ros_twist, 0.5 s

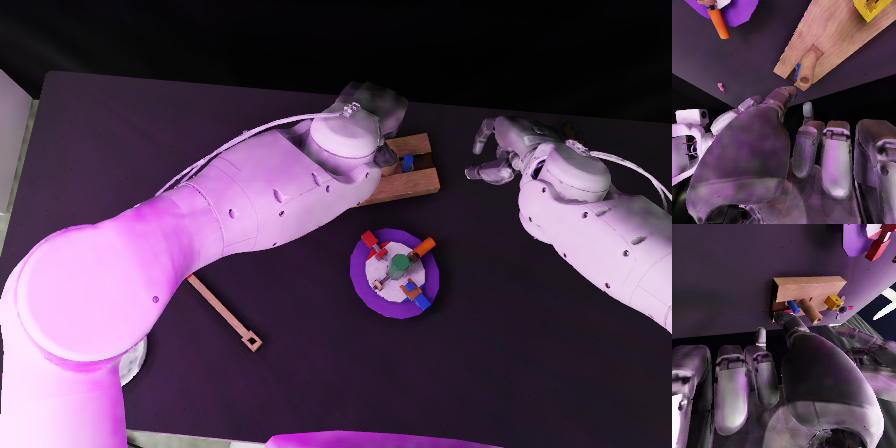R 592 -130 97, 1 35 -94, -95 31 10, 25, tips -46 -78 198, -42 -111 198, -24 -78 97, -4 -79 90, 16 -86 80. L 588 5 138, 1 -17 -98, 100 5 0, 21, tips -43 84 193, -41 113 193, -24 82 99, -5 83 92, 16 87 82. Camera 238 50 953, 26 3 -97, 11 -99 0

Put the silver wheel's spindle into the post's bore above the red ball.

right_twist: {linear: {x: 0.000, y: 0.000, z: 0.000}, angular: {x: 0.00, y: 0.00, z: 0.00}}
right_gripper: {position: 0.027}
right_thumb: {thumb_x: 0.000, thumb_y: 0.000, thumb_z: 0.000}
right_index: {index_x: 0.000, index_y: 0.000, index_z: 0.000}
right_middle: {middle_x: 0.000, middle_y: 0.000, middle_z: 0.000}
right_ring: {ring_x: 0.000, ring_y: 0.000, ring_z: 0.000}
right_little: {little_x: 0.000, little_y: 0.000, little_z: 0.000}
left_twist: {linear: {x: -0.001, y: 0.009, z: 0.004}, angular: {x: 0.04, y: 0.00, z: -0.02}}
left_gripper: {position: 0.024}
left_thumb: {thumb_x: 0.000, thumb_y: 0.000, thumb_z: 0.000}
left_index: {index_x: 0.000, index_y: 0.000, index_z: 0.000}
left_middle: {middle_x: 0.000, middle_y: 0.000, middle_z: 0.000}
left_ring: {ring_x: 0.000, ring_y: 0.000, ring_z: 0.000}
left_little: {little_x: 0.000, little_y: 0.000, little_z: 0.000}
